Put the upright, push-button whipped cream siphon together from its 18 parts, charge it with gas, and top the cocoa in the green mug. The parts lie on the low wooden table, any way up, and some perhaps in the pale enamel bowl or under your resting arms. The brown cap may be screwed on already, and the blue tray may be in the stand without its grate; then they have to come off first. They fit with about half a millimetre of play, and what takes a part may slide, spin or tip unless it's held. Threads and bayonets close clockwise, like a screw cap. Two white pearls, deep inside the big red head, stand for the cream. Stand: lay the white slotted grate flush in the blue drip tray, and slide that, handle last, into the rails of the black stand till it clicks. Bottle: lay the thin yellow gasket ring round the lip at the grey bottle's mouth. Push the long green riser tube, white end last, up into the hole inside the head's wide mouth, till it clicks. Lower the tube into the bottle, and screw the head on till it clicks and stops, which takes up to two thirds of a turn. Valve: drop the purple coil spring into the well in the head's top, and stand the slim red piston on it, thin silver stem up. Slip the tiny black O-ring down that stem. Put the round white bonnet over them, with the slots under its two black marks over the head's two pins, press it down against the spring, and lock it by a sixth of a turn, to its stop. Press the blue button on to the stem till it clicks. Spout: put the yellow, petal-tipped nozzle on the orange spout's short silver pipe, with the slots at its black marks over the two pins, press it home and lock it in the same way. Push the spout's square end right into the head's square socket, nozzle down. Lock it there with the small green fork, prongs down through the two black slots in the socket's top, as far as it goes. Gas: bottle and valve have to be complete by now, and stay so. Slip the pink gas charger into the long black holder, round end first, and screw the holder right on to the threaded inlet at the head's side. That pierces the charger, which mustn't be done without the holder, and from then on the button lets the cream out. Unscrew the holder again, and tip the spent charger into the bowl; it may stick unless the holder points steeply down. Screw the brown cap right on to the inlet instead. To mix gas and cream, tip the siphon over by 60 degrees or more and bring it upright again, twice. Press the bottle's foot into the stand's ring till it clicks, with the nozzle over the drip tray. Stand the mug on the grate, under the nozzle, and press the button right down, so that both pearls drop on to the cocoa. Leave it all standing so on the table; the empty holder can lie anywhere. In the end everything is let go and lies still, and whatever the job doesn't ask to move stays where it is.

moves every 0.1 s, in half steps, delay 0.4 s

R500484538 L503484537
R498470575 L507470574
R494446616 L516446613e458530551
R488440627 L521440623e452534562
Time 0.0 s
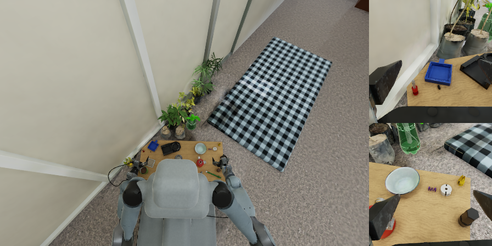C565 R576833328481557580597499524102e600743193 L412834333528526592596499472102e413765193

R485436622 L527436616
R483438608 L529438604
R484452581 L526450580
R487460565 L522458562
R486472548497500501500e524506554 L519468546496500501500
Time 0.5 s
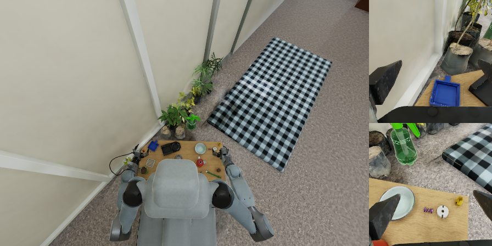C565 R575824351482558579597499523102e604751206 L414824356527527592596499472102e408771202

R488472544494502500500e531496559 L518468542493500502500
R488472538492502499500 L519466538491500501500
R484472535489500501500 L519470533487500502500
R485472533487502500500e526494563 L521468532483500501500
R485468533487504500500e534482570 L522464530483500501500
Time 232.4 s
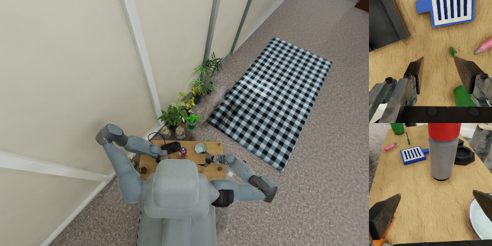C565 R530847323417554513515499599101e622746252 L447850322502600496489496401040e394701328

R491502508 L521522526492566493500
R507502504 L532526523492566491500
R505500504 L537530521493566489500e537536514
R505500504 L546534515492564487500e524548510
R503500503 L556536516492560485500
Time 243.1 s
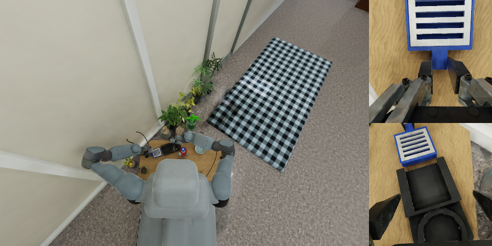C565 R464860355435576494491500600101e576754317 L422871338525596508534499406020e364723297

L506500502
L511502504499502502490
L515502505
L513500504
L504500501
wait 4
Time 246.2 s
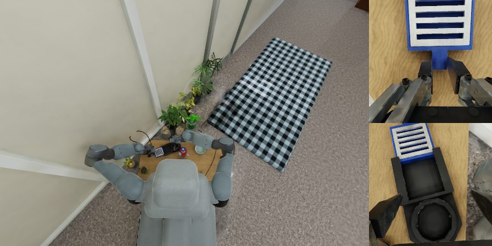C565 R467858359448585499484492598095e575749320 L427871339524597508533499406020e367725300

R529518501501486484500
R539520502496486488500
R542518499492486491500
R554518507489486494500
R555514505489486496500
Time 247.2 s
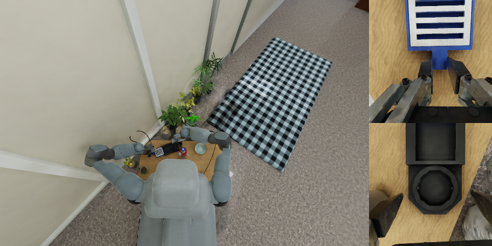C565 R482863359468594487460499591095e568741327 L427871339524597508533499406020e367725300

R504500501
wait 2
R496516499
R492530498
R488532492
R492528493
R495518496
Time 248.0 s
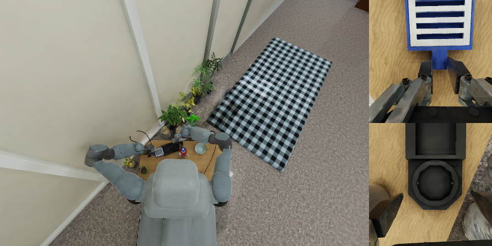C565 R483864360468594486460500592095e568743326 L427871339524597508533499406020e367725300

R497514497
R495514496e494518492
R496518494e495522490
R492516493
R490514497
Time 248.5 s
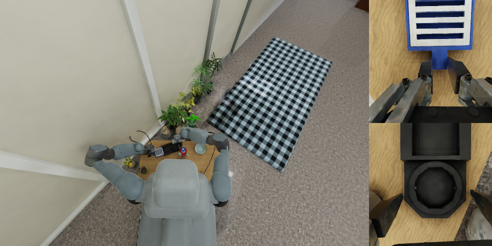C565 R480869359467594486461500592095e565747325 L427871339524597508533499406020e367725300

R492510498
R494506498499500502460
R496502499499500502460
R497500501500500500460
R498500499500500500460
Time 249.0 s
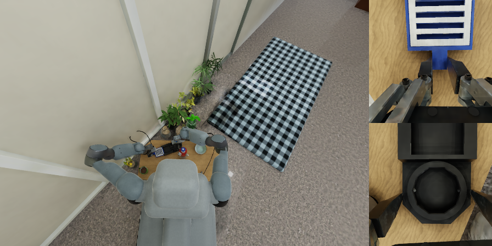C565 R480873358468594486460500592095e564750324 L427871339524597508533499406020e367725300

R498500499500500500460
R498500499500500500460
hold
hold
hold
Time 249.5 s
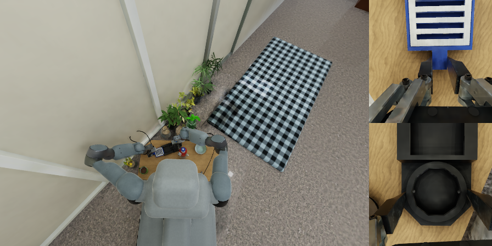C565 R480873358467594486460500592084e563750324 L427871339524597508533499406020e367725301

hold
L510500503
L521500507
L534500513
L538502512
L540502513
L544502514
L542502514
L540500513
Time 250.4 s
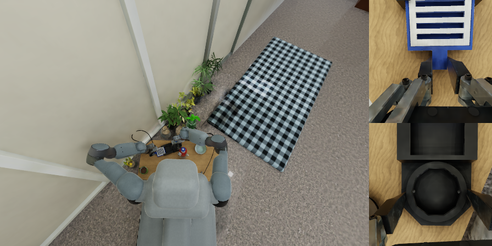C565 R480873358468594486460500592084e563750324 L432871341524597508533499406020e369726303

L525500508
L521502507
L519502506
L517502506
L513502504
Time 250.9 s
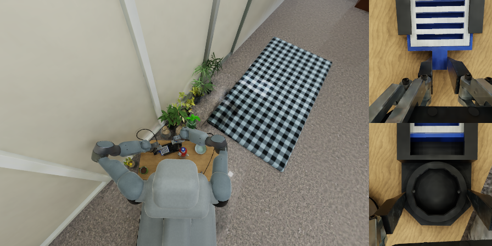C565 R480873358468594486460500592084e563750324 L441871345524597508533499406020e373729308

L515502505e515496518
L515500505e517494520
L511500504
L511500504
L513500504
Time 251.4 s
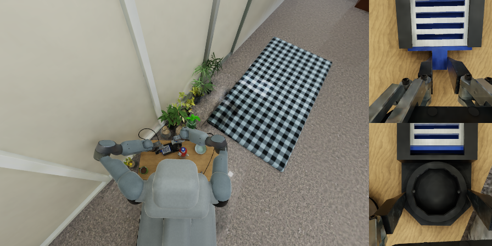C565 R480873358468594486460500592084e563750324 L446871346524597508534499406020e375730310

L513500504
L513500504
L513498504
L513498504
L513498504
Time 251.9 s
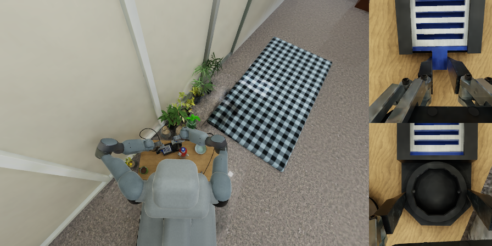C565 R480873358468594486460500592084e563750324 L446871346523597507534499406020e377729312

L513498504
L513498504
L513498504
L513498504
L513498504
L513498504
L513498504
L513498504
L508498502
L502498501
L500498500
R498500499500500500517 L500498500500500500517
R498500499500500500517 L502498501500500500517
R500500500500500500515 L502500501500500500515
R508500509501500498505 L497502497500500500505
R509500511 L497504497
R510500514 L495504496
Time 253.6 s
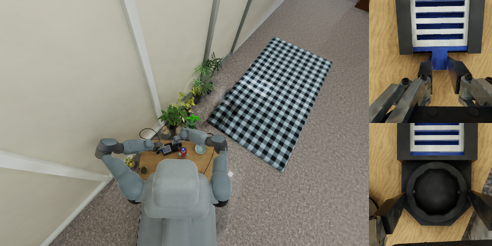C565 R478873357467593485460500592095e563750324 L447871347524597508533499406031e377729312

R511500512 L493504496
R511500512 L493504496
R511500512 L493504496
R511500512 L493504496
R511500512 L493504496
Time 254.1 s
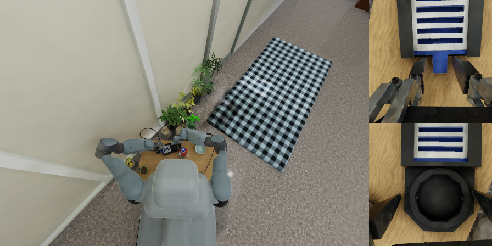C565 R478873356467593485459501591100e563750324 L447870347525597508533499406035e377729312

R509500511 L493504496
R508500509 L494502498
R505500504 L496502499
R503500503
R504500501
R504500501
R503500503
R503500503
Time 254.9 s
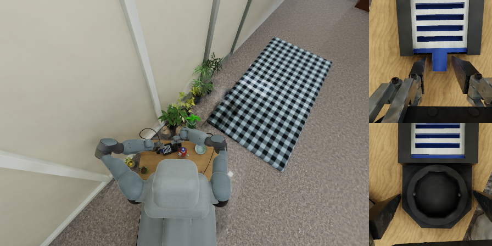C565 R479873358468593485460500592100e565748324 L446871346524597508533499406035e375727310

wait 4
R513472506 L492472498
R522442509 L487444496
R541420524510490501460 L507414498506484489500
R549410529518478504460 L533398496509468478500
R570416529527466502460e587436491 L551390487508456469500
R582422527534458500461e590434481 L563386489508452463500
R571436515530460499472 L565388488507452458500
R556448508524464497484 L564390485506452456500
R542464499518470497500 L561390486502454454500
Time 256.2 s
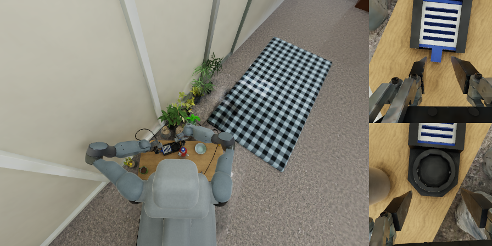C565 R492856364469595492447490584060e577738325 L448852346532593518552498415035e366721299

R536474499515476499500 L560390484501458452500
R532478498514478496500 L557390487499460451500e479492434
R535478495514476496500 L556392485497462451500e483494442
R535478495516472497500e535480478 L552398490497466453500
R540480492516472495500 L547410486496472454500
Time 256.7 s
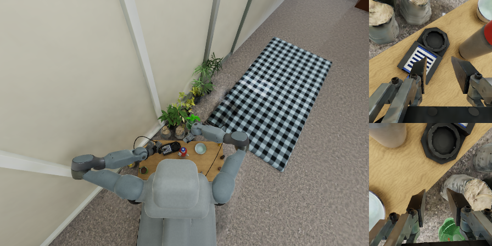C565 R507844367472596504425476561032e593725320 L462824344553575541579475444035e356717280

R533484488515474494500 L537428489497480463500
R528484486513474494500 L528446490497484472500
R526488483510476495500 L516470495497492484500
R526490485510476495500 L506490496
R529492482513474494500
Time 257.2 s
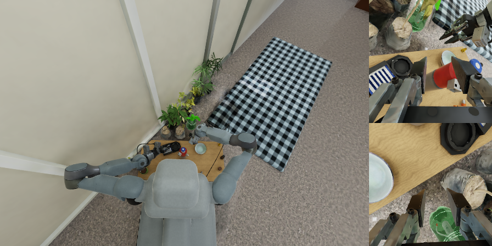C565 R517840367475596511412473538032e600720316 L473802342564552556575442468035e353716270

R530492478513470492500 L499496502
R528496473511470493500 L501496503
R523496474509472492500e523496476 L501496503
R523498474509476492500e520498477
R516500476508476494500
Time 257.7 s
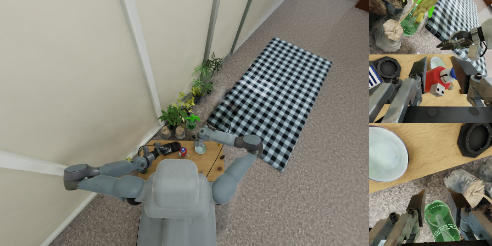C565 R525837363479596517404476513032e606715311 L475798341566549557572437471035e353715269

R516502470507472492500
R521502467508470490500
R518504464507470492500
R518506464507470492500
R513506466507472492500
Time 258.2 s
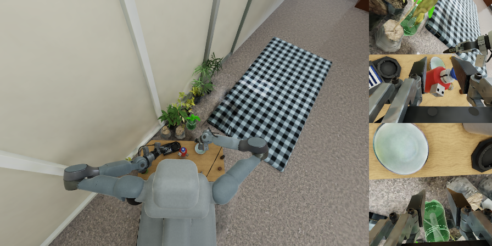C565 R532837358482596520402484487032e611713306 L475798341566549557572437471035e353715269

R511506468504474493500e514504482
R512508462504470493500e514504482
R511512459505468491500
R511514455505468491500
R508512456505470491500
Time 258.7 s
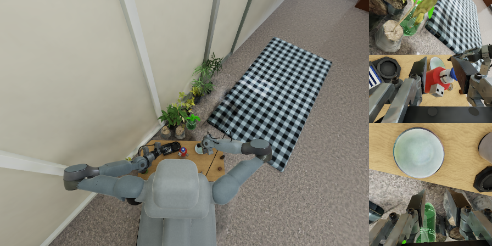C565 R537838351485596522408494461032e614711303 L475798341566549557572437471035e353715269

R508512456502472492500
R503512459502472492500
R506516456502474492500
R504518449501472492500
R504520444497478495500
